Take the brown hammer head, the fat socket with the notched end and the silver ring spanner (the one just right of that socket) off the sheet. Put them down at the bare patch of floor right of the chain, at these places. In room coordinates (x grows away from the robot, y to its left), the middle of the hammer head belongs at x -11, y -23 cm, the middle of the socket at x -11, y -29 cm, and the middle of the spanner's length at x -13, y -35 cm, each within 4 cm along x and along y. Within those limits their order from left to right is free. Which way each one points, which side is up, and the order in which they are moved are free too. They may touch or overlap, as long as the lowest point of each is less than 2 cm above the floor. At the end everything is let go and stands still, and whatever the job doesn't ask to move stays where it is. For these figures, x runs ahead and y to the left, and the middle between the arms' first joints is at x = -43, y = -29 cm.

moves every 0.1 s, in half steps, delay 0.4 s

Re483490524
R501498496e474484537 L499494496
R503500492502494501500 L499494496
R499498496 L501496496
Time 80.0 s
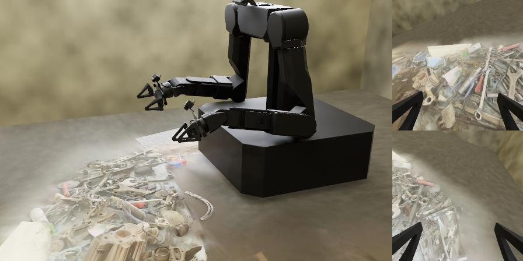C520 R440647741412536469458471586099e545642800 L481648629412536467478531593099e600642650

R499498496
R500498494
R500498494
R500498494
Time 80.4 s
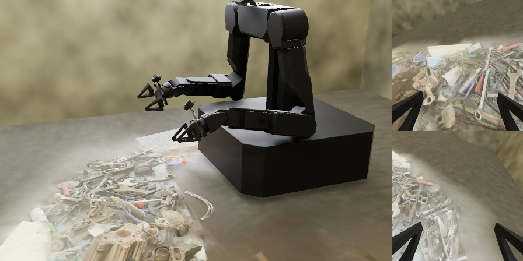C520 R440648741412536470459471586099e543640804 L481648629412536467478531593099e600642650

R499498496
R499496497
R499496497
R499496497
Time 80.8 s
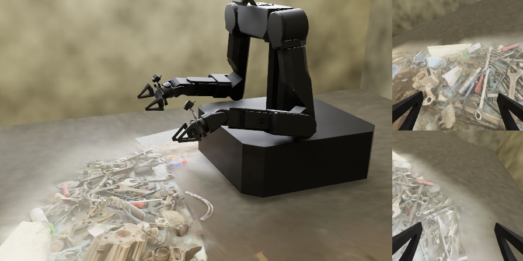C520 R440648741412536469458472586099e543640804 L481648629412536467478531593099e600642650

R499496497
R499496497
R499496497
R498496499
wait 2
R500502494e497500497
R500504481494498498500e492502493
R500510460487496493500e481502487
R499520442482496490500e473504482
R502528422478492486500e464504475
R508536407475490481500e460504469
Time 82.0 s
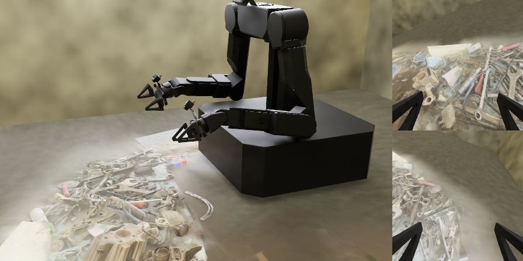C520 R440647739412535468458473586099e542640803 L481648629412536467478531593099e600642650

R511542398474492478500e454504462
R516546389475492474500e447502458
R524554383478490471500e445498453
R531560382479490469500e442496449
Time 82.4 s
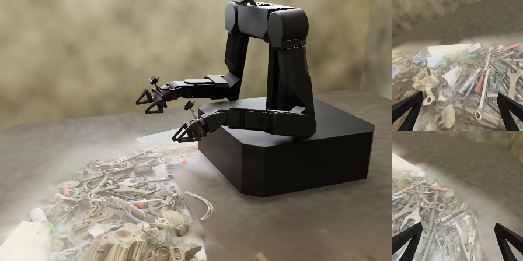C520 R440650727417537459453490587099e536641800 L481648629412536467478531593099e600642650

R536568387487492466500e438492446
R541574396494494464500e435486443
R545576403499496466500e436482441
R548582419507496469500e436478441
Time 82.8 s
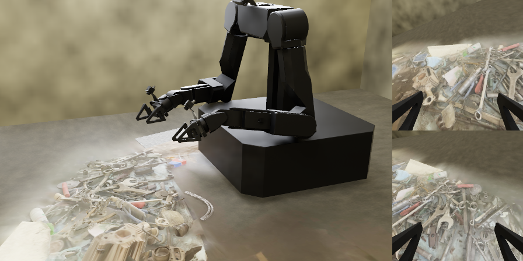C520 R444658705427542447449518584099e525640792 L481648629412536467478531593099e600642650

R548588436513496469500e440474441
R544588459521498471500e442472441
R535586479526504475500e444468442
R529580496530504481500e450466444
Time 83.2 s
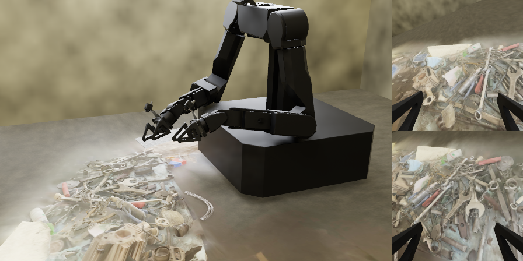C520 R452672684441556442455537581099e511637781 L481648629412536467478531593099e600642650

R519574511531504485500e453466447
R510566527532506488500e460466452
R499556540534506493500e463466455
R491544543533508497500e468466459
